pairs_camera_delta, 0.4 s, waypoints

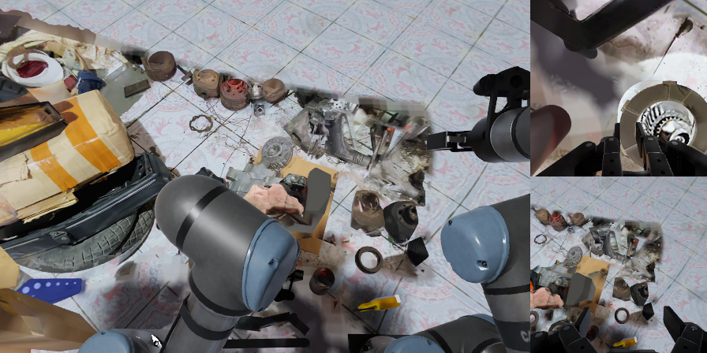R 361 -58 694, 0 1 100, 100 3 0, 88. L 47 323 1154, 0 48 88, -99 -14 7, 22. Camera 1248, 1 -48 -88

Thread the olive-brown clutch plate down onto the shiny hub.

R: position x=+0 y=+5 z=+7 | L: position x=+0 y=+0 z=+0 rotation rx=-0.1 ry=+0.0 rz=-0.1 grip=+13
